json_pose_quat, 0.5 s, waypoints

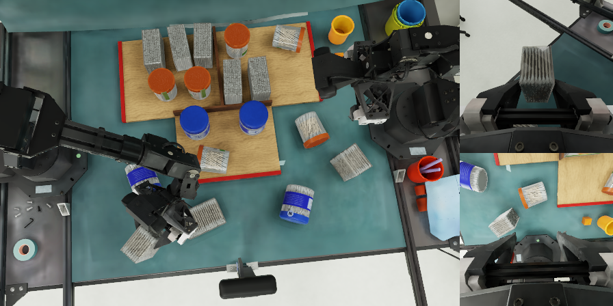R 6 -258 229, 1 7 -100, 100 -2 0, 66. L -225 196 118, -58 55 -60, 71 70 -6, 45. Camera -236 12 930, 21 -1 -98, -10 -99 -1
{"right": {"position": [0.006, -0.258, 0.229], "rotation": [0.021, -0.715, -0.698, -0.025], "gripper": 0.066}, "left": {"position": [-0.225, 0.196, 0.118], "rotation": [0.423, -0.359, -0.818, -0.150], "gripper": 0.045}}

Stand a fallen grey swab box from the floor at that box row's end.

{"right": {"position": [0.006, -0.258, 0.230], "gripper": 0.067}, "left": {"position": [-0.102, 0.213, 0.198], "rotation": [0.203, -0.314, -0.927, 0.043], "gripper": 0.024}}
